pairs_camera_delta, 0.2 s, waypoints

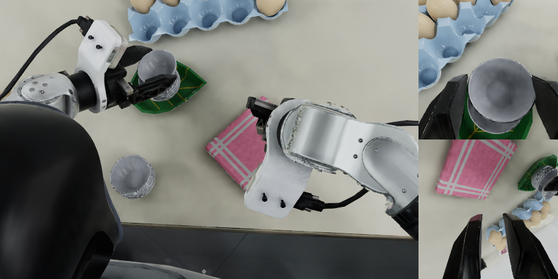R 75 -16 680, -16 -7 98, -92 -34 -18, 19. L -70 -101 803, 78 -36 51, 60 65 -46, 56. Camera 727, -24 -38 -89

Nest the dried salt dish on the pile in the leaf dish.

R: position x=+0 y=+1 z=+0 rotation rx=-0.1 ry=+0.0 rz=+0.1 grip=+1 | L: position x=-3 y=+7 z=+8 rotation rx=+0.6 ry=+0.0 rz=+0.5 grip=-11
